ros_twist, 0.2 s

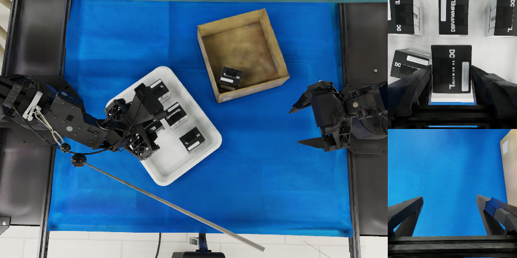R -55 -226 163, -12 56 -82, 98 22 1, 69. L -57 147 110, 26 -32 -91, -78 -63 0, 47. Camera -199 18 877, 18 1 -98, 3 -100 -1

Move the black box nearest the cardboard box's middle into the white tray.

right_twist: {linear: {x: 0.000, y: 0.000, z: 0.000}, angular: {x: 0.00, y: 0.00, z: 0.00}}
right_gripper: {position: 0.070}
left_twist: {linear: {x: 0.000, y: 0.002, z: -0.079}, angular: {x: 0.00, y: 0.00, z: 0.00}}
left_gripper: {position: 0.042}
